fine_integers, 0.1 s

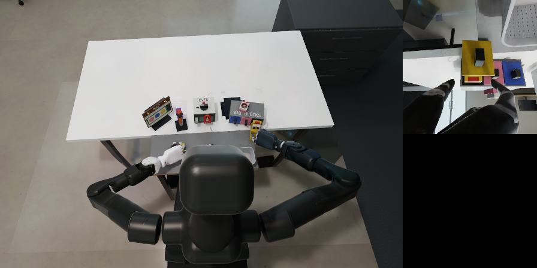R 454 -276 94, 74 -6 -67, 9 100 1, 56, tips 1 86 170, 0 156 180, -12 94 122, -29 102 125, -46 106 121. L 429 151 23, 83 5 -56, 2 -100 -6, 58, tips -3 94 159, -3 173 161, 11 110 106, 31 106 108, 49 108 108. Camera -92 20 1174, 46 0 -89, -2 -100 -1
45384,-27591,9395,1093,23065,-331,5553,70,8554,16980,23,15622,18007,-1218,9402,12217,-2905,10191,12496,-4550,10563,12068,42888,15067,2257,-27182,227,-14465,5820,-337,9445,15942,-311,17348,16083,1131,10975,10617,3071,10601,10799,4919,10835,10779

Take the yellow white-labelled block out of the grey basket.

45383,-27575,9398,1087,23063,-337,6009,70,8561,16978,21,15571,18010,-1218,9403,12215,-2904,10192,12492,-4550,10563,12067,41810,14247,2167,-26352,-3162,-13726,1365,-337,9443,15942,-311,17345,16084,1130,10976,10615,3071,10601,10799,4919,10835,10779
